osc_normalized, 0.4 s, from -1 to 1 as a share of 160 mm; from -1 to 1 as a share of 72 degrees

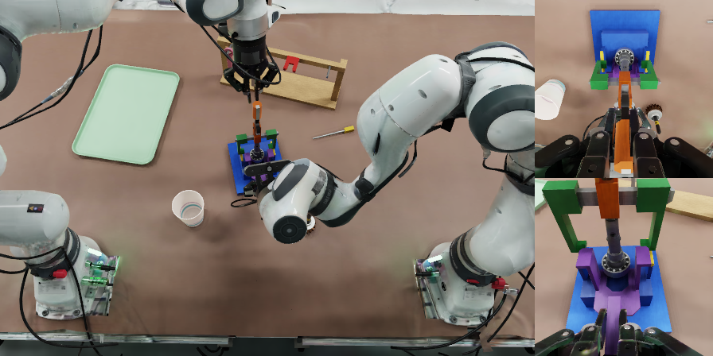R 222 5 94, 67 16 -73, 23 -97 -1, 14. L 351 35 309, -25 -5 -97, 22 -98 -1, 13. Camera -262 6 1100, 44 -1 -90, 1 -100 2

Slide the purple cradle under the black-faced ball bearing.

[0.056, 0.012, 0.002, 0.000, 0.000, 0.000, 0.99, 0.000, 0.000, 0.000, 0.000, 0.000, 0.000, 0.70]
